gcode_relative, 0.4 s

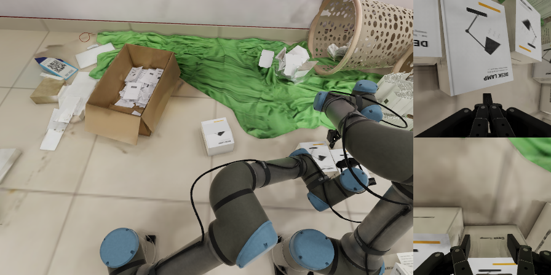R 459 -578 73, -27 -3 -96, 12 -99 0, 61. L 263 -601 83, 26 -55 -80, 1 -82 57, 0. Camera -105 25 1048, 53 1 -85, 1 -100 0

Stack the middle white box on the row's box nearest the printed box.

T1 G91 G1 X-2.3 Y0.0 Z-4.5 A0.0 B0.0 C0.0 S60.4
T2 G91 G1 X2.4 Y0.0 Z-4.1 A0.0 B0.0 C0.0 S0.1
